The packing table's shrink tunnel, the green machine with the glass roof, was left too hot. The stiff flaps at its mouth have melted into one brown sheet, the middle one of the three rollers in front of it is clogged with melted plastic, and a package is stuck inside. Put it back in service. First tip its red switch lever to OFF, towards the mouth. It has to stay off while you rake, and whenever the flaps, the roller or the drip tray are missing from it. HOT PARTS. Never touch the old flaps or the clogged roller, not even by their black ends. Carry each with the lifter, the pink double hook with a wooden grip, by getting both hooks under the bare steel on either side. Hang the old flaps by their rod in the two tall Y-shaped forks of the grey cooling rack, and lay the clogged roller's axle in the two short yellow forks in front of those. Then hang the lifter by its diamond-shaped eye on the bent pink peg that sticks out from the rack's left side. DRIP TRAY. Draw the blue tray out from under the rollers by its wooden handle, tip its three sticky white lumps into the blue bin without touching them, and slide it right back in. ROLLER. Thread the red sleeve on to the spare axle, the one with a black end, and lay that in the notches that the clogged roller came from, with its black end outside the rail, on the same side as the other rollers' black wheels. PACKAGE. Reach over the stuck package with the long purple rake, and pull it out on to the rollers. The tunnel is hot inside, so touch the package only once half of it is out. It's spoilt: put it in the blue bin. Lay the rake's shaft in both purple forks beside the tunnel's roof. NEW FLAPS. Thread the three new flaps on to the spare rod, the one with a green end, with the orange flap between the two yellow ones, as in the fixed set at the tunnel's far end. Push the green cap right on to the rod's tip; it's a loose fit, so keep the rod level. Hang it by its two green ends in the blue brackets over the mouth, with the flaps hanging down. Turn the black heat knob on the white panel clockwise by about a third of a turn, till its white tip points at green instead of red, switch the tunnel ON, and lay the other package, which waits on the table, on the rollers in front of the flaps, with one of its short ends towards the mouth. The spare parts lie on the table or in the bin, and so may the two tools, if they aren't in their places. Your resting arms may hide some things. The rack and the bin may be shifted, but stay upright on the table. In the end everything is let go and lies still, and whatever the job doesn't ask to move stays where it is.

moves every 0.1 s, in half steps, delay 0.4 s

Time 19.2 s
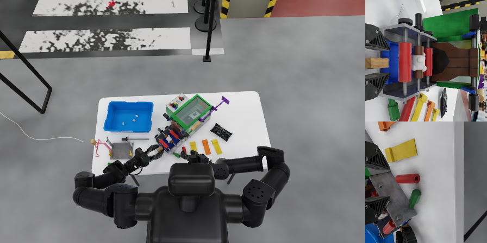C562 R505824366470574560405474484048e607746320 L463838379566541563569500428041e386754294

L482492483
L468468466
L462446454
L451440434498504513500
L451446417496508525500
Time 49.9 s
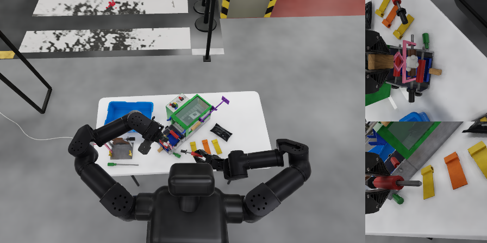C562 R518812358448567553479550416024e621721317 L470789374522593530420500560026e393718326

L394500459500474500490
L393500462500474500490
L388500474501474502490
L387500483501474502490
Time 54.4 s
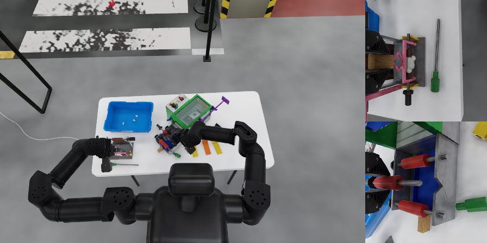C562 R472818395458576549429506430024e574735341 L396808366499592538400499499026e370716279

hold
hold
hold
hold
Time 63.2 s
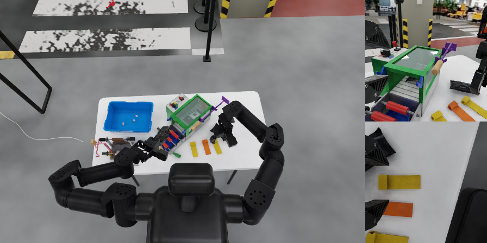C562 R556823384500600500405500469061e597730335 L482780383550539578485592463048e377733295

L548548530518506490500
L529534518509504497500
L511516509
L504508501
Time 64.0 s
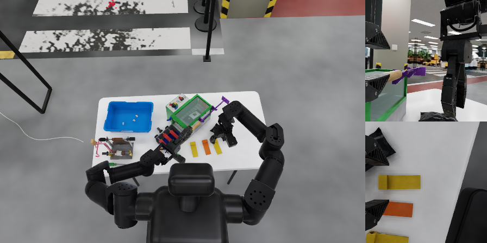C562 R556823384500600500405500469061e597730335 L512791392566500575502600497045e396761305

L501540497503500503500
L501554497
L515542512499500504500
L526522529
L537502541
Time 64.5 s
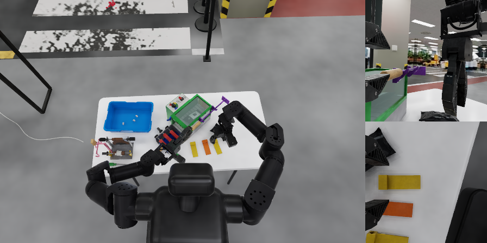C562 R556823384500600500405500469061e597730335 L512793392566500575502600499045e397761305

L534502546
L525498538
L516498528
L506500513500498500463
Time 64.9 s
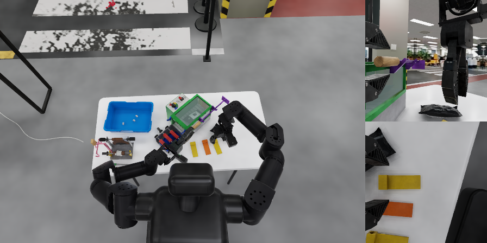C562 R556823384500600500405500469061e597730335 L516799395566500575500600499045e402764308

L502500506500498500463
L498502501500500500472
L500502500500500500489
L498502501500500500489
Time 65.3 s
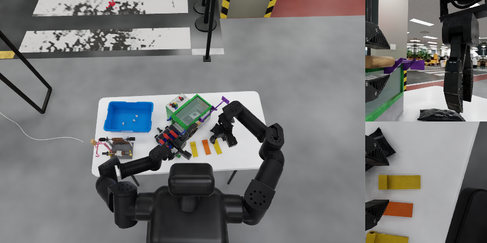C562 R556823384500600500405500469061e597730335 L521799401566500575500600499045e408766312

L500500500500500500489
hold
hold
L500488500
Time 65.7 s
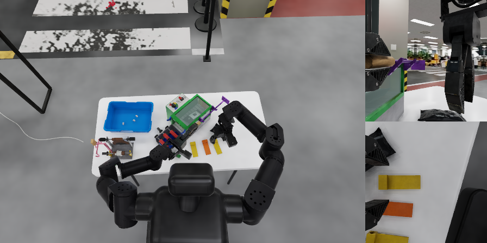C562 R556823384500600500405500469061e597730335 L521799402565500576500600500020e408766312

L500474500
L493450492
L487430485
L471426470
L458426455
L424446443
L402460433
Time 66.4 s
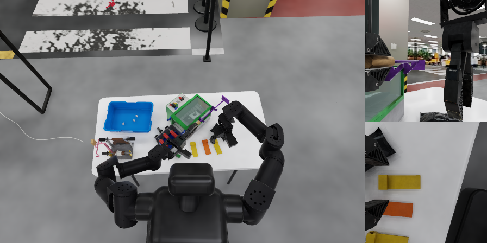C562 R556823384500600500405500469061e597730335 L520794400565501576500600498020e405764311

L385474433
L386472428
L382478430
L381482428
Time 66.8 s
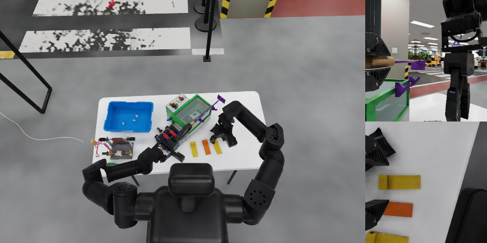C562 R556823384500600500405500469061e597730335 L511782393565500576500600500020e394757306

L379488428
L379494428
L379502428
L377506429
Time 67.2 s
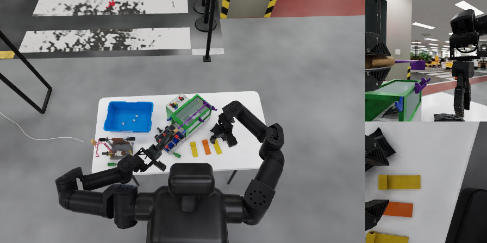C562 R556823384500600500405500469061e597730335 L483777377565500576501600500020e376735288

L374510430e509398476
L374512432e513412489
L389544440
L402574446
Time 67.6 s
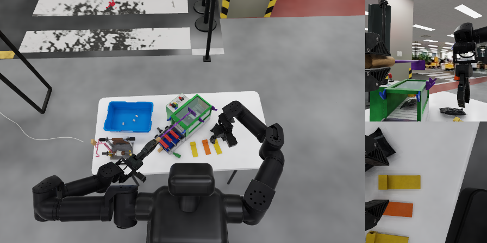C562 R556823384500600500405500469061e597730335 L459774363566499575501600501020e370711276

L435610463
L463630478
L493612498
L504590511
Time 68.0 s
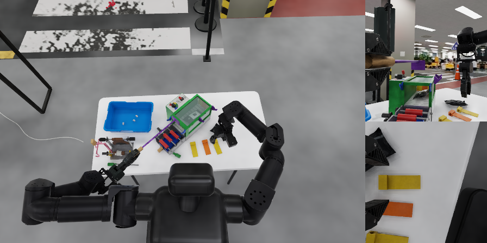C562 R556823384500600500405500469061e597730335 L436779350566499575501600501020e371700273

L515548518
L518520522
L511502515
L503498509
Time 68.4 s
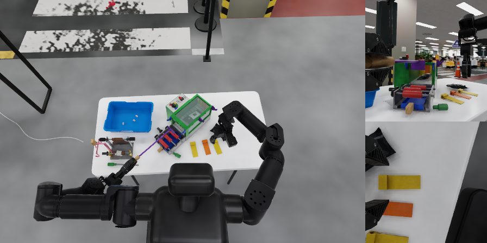C562 R556823384500600500405500469061e597730335 L430799347566500575501600499020e370715276

L499498504
hold
hold
hold
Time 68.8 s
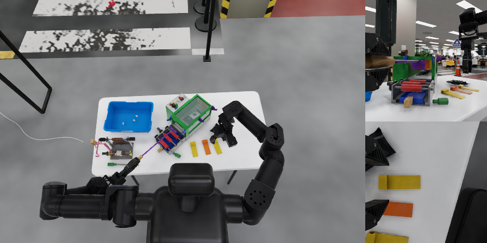C562 R556823384500600500405500469061e597730335 L433806350566500575500600499020e371722278

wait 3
L510500505
L521500512
L534498520
L540498525503500501490
L551496540
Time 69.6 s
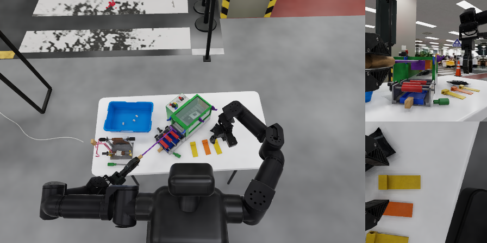C562 R556823384500600500405500469061e597730335 L433806350565500576500600499020e371723278

L560496554
L568494564
L568494566
L569492568
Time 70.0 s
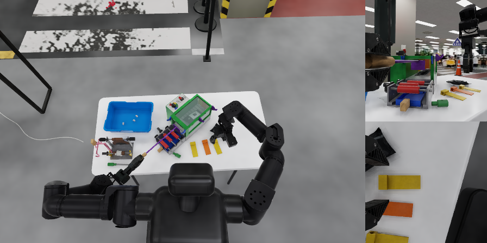C562 R556823384500600500405500469061e597730335 L440806355565501576499600499020e371726279

L567492568
L565494569
L565496569
L565496569
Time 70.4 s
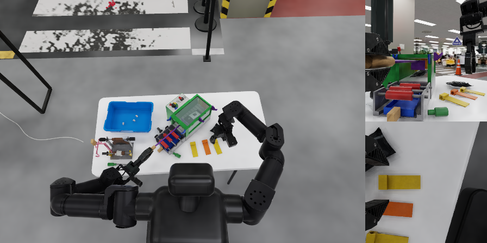C562 R556823384500600500405500469061e597730335 L453807367566501575499600499020e374734282

L565494569
L564494567
L562496568
L547502552e537544523
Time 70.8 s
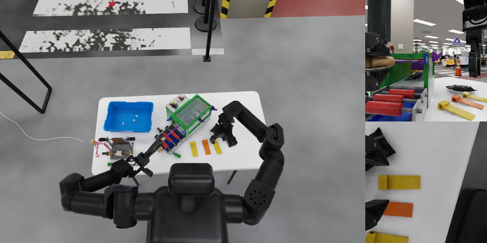C562 R556823384500600500405500469061e597730335 L467806380566501575499600499020e379744288

L533506537e530534515
L512528517
L503544503
L494546496
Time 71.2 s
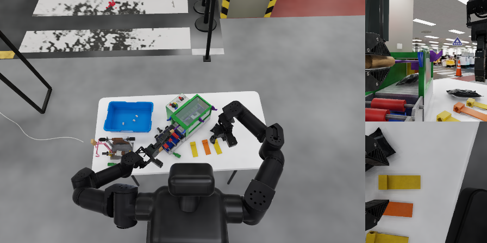C562 R556823384500600500405500469061e597730335 L480806393566500575500600500020e386753296

L492540490
L480524479
L473512469
L464506461
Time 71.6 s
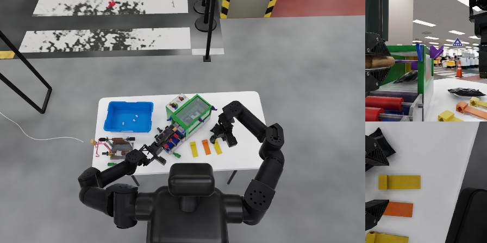C562 R556823384500600500405500469061e597730335 L483811397565500576500600501020e390759298

L465506459
L457506453
L453504446
L450506443
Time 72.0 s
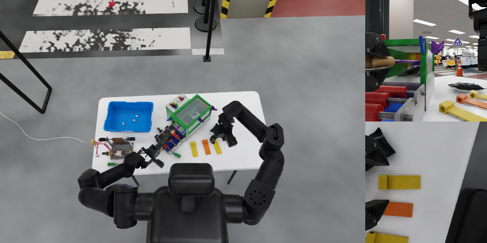C562 R556823384500600500405500469061e597730335 L479814393565500576500600501020e389758296

L452506444
L450506445
L450506445
L450508443
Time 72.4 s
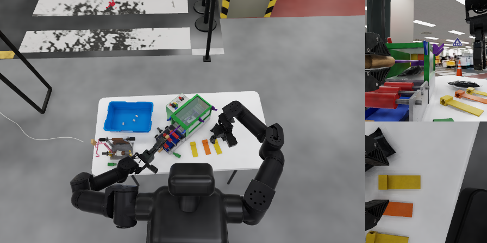C562 R556823384500600500405500469061e597730335 L470814385565499576500600501020e384753291

L450506443
L450506443
L450506445
L453508446
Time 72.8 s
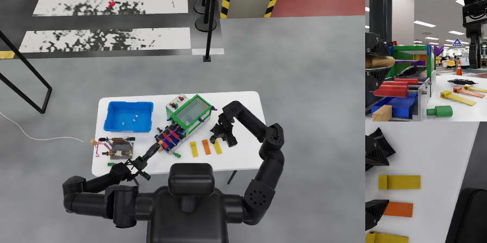C562 R556823384500600500405500469061e597730335 L461814376565499576500600501020e379747286

L454506450
L460506456
L465506463
L473506469
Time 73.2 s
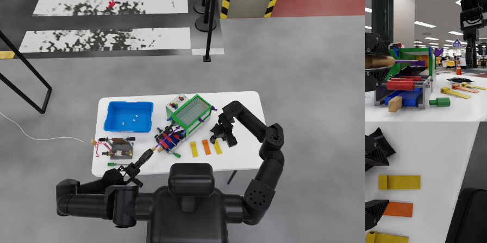C562 R556823384500600500405500469061e597730335 L450814365565499576500600501020e375739282

L476506472
L485506482
L492506490
L498504494
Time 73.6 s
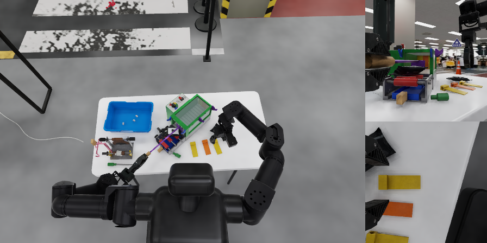C562 R556823384500600500405500469061e597730335 L442814357565499576500600501020e374735280

L498504494
L498504494
L499504496
L499504496
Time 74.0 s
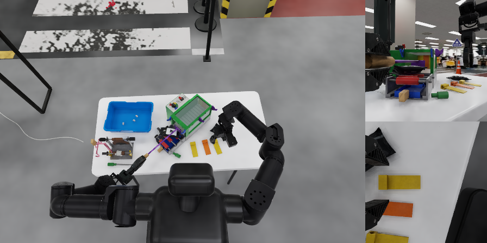C562 R556823384500600500405500469061e597730335 L440814355565499576500600501020e373734280

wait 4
L503488503
L506476506
L497450499
L487428492
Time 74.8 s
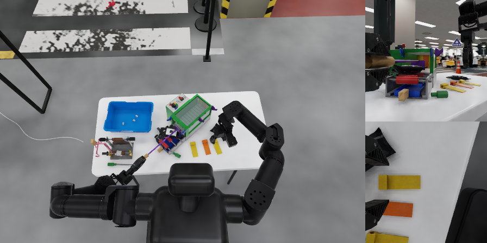C562 R556823384500600500405500469061e597730335 L440815355565500576500600501020e373734279

L475418481
L474418471
L492396484
L513374502
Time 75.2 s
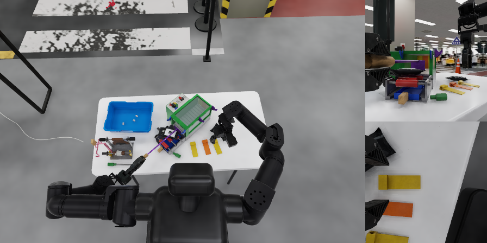C562 R556823384500600500405500469061e597730335 L440811354566502575499600499020e372729279

L554380529
L581400547
L611436562503502495490
L625466572e494564525
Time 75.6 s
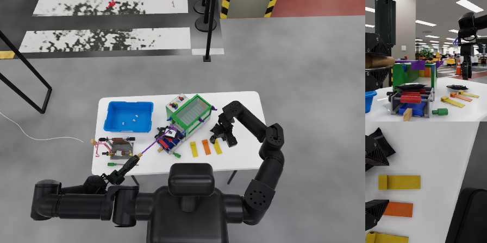C562 R556823384500600500405500469061e597730335 L435792349565502576498600499020e370710276

L634478574504502494490e494602534
L631482572505502496490
L631484572505502496490
L628482576505500496490
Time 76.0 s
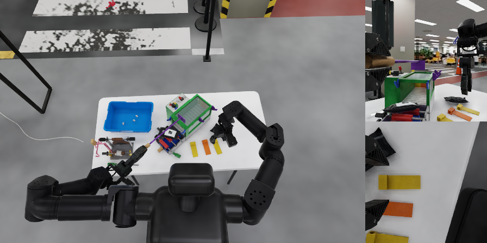C562 R556823384500600500405500469061e597730335 L451778359565503576498600498020e371704276

L624488577505500496490
L624494577505500496490
L623502577
L623508577e605620558
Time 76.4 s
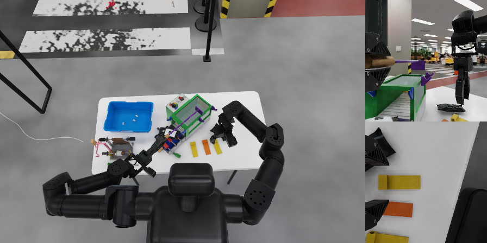C562 R556823384500600500405500469061e597730335 L474779371566503575498600498020e372726282

L605514570e603594550
L589518565
L560530554
L544538542
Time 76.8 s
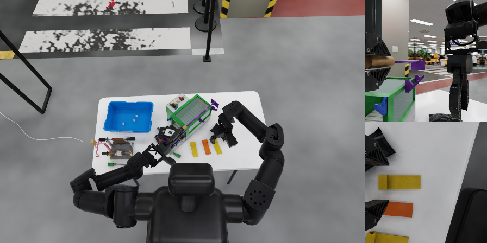C562 R556823384500600500405500469061e597730335 L502781387566502575498600499020e388756294

L521534533
L514522523
L504506513
L503494508
